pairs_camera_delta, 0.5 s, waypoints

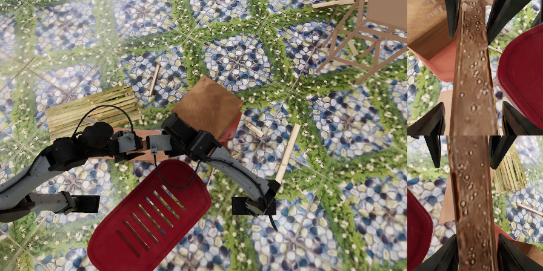R -149 23 772, -63 3 78, -11 -99 -5, 39. L -238 40 766, 65 0 76, 22 96 -19, 56. Camera 1199, 0 -27 -96

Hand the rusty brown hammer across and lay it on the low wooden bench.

R: position x=+1 y=+0 z=+0 rotation rx=+0.2 ry=+0.2 rz=-0.1 grip=-39 | L: position x=+0 y=+0 z=+1 rotation rx=+0.1 ry=-0.2 rz=-0.1 grip=-56
